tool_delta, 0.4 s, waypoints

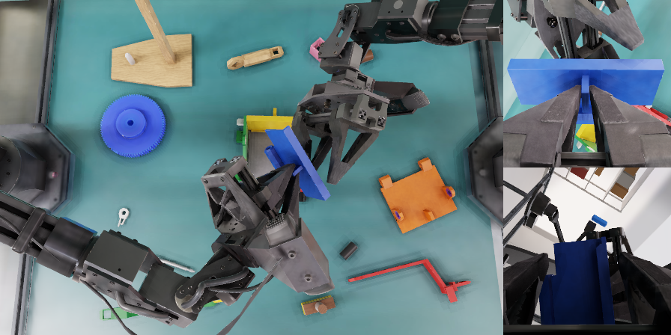R 66 560 118, -24 13 -96, 45 -86 -23, 53. L 23 530 112, 52 44 73, 49 55 -68, 4. Camera 792, -4 97 22, 100 5 0

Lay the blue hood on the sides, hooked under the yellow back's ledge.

R497499467501499500501 L500500500500500500496
